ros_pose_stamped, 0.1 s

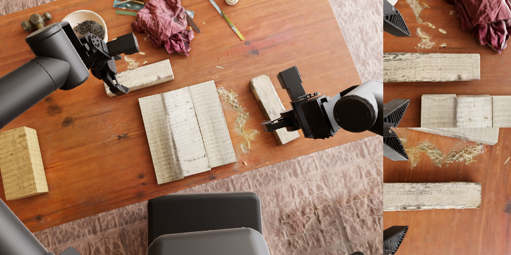R 392 -239 70, 19 9 -98, 40 -92 0, 108. L 528 254 68, 6 -20 -98, -96 -27 -1, 105. Camera 207 0 945, 17 4 -98, 1 -100 -4
right_pose: {position: {x: 0.3923, y: -0.2390, z: 0.0698}, orientation: {x: -0.974, y: -0.204, z: -0.100, w: 0.023}}
right_gripper: {position: 0.1080}
left_pose: {position: {x: 0.5280, y: 0.2545, z: 0.0680}, orientation: {x: 0.792, y: -0.602, z: 0.085, w: 0.061}}
left_gripper: {position: 0.1052}

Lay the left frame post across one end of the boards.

right_pose: {position: {x: 0.3924, y: -0.2392, z: 0.0698}, orientation: {x: -0.974, y: -0.203, z: -0.100, w: 0.023}}
left_pose: {position: {x: 0.5325, y: 0.2379, z: 0.0584}, orientation: {x: 0.792, y: -0.601, z: 0.085, w: 0.061}}
left_gripper: {position: 0.0875}
